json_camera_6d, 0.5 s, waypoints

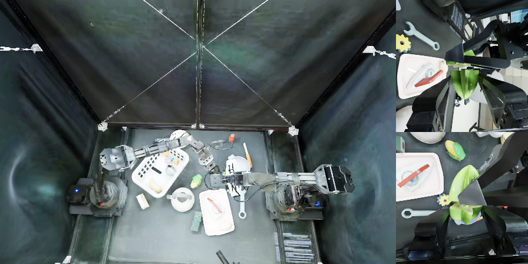R 126 206 1039, -29 15 95, -11 -99 12, 45. L 92 205 1022, 63 76 15, 17 5 -98, 39. Camera 1248, 1 -45 -89
{"right": {"position": [0.126, 0.206, 1.039], "rotation": [-0.951, 0.074, -0.299, -0.114, -0.986, 0.119], "gripper": 0.045}, "left": {"position": [0.092, 0.205, 1.022], "rotation": [0.756, -0.647, 0.102, 0.172, 0.046, -0.984], "gripper": 0.039}}

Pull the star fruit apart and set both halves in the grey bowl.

{"right": {"position": [0.136, 0.208, 1.057], "rotation": [-0.963, 0.089, -0.255, -0.123, -0.985, 0.118], "gripper": 0.028}, "left": {"position": [0.053, 0.208, 1.010], "rotation": [0.760, -0.641, 0.111, 0.176, 0.039, -0.984], "gripper": 0.026}}
